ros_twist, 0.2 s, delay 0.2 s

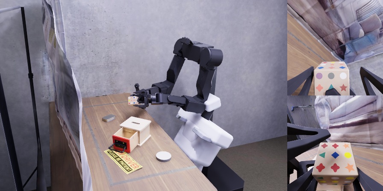R 522 100 192, 64 76 11, 76 -61 -21, 54. L 525 128 216, 96 -29 0, -15 -49 86, 84. Camera 1020 1693 841, -31 -88 -34, -94 34 0

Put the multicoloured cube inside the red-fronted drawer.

right_twist: {linear: {x: 0.003, y: -0.007, z: -0.003}, angular: {x: 0.00, y: -0.02, z: 0.00}}
right_gripper: {position: 0.043}
left_twist: {linear: {x: 0.001, y: 0.004, z: 0.006}, angular: {x: 0.02, y: -0.01, z: 0.01}}
left_gripper: {position: 0.043}
